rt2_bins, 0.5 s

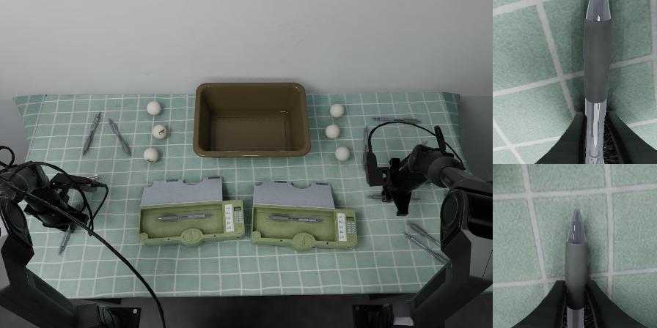R 309 -371 12, -1 0 -100, 100 -7 -1, 10. L 239 437 14, -15 3 -99, -19 -98 0, 10. Camera 4 12 871, 42 -2 -91, -2 -100 1

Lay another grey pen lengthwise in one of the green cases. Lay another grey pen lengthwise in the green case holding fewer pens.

0 129 128 169 129 129 128 252 128 129 168 129 128 128 249
